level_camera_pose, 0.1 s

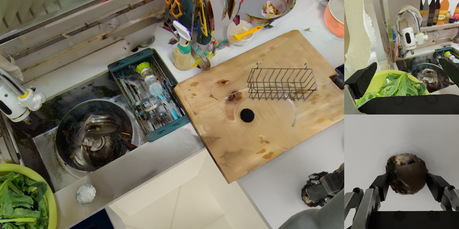R 448 947 156, -1 100 -1, -35 1 93, 60. L -427 652 64, -23 29 93, 97 -2 25, 100. Camera 971, 0 91 42, 100 0 0
R612737289499600499465501593060 L393663266477529593597498525100

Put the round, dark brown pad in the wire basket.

R613728289500600500465500594019
